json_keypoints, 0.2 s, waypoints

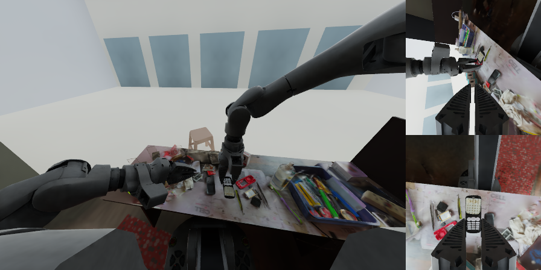R 230 -86 119, -5 1 -100, 4 100 0, 45. L 196 75 229, 50 -71 -50, -29 41 -87, 10. Base. Camera -119 24 608, 84 1 -54, 0 -100 -2
{"right": {"points": [235.5, -86.3, 239.4, 228.7, -118.1, 119.4, 231.4, -53.0, 119.6]}, "left": {"points": [135.7, 159.5, 288.8, 191.8, 81.1, 215.8, 200.5, 68.7, 242.1]}, "base": [0.0, 0.0, 0.000]}

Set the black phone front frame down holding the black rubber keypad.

{"right": {"points": [230.3, -85.3, 219.3, 235.3, -114.5, 99.1, 223.7, -54.8, 99.5]}, "left": {"points": [137.0, 160.0, 289.9, 191.9, 82.1, 215.2, 200.9, 68.8, 242.5]}}
